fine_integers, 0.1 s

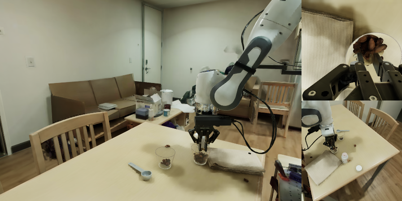R 435 7 68, -1 -1 -100, 85 52 -2, 22. Camera 226 758 471, 53 -81 -24, -84 -55 0
43469,737,6809,-15327,-27353,277,2161

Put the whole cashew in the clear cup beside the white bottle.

44140,1266,7045,-15441,-27374,111,3422
